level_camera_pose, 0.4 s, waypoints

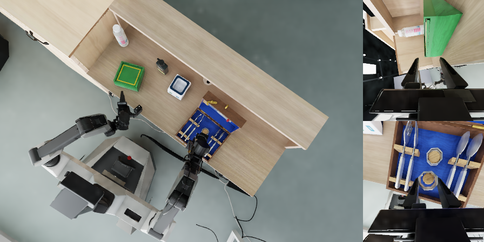R 92 1405 63, 17 81 56, 91 9 -40, 39. L -311 1423 310, -6 21 98, -8 97 -22, 49. Camera 1499, 0 99 12, 100 0 0
R523851266517581556591509460039 L422856327494521598492597478049

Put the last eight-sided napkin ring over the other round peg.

R524853266520581555590508457000 L422856327494521598492597479050
